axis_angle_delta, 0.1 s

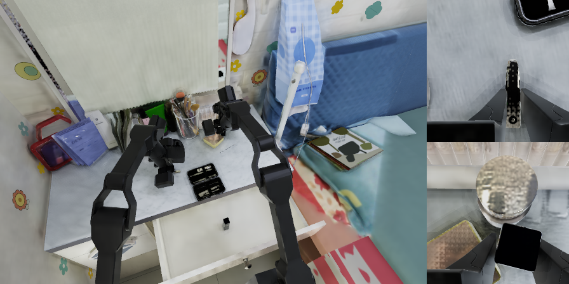R 598 -220 46, 49 1 -87, 2 -100 0, 19. L 469 20 15, 1 -25 -97, -99 15 -5, 9. Camera 7 -15 747, 60 -16 -79, -26 -97 0

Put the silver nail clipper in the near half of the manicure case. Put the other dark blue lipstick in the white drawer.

right gripper: 0.0
left position: -0.3 0.2 0.9; rotation: -0.38 -0.92 -0.03 0.1; gripper: 0.0
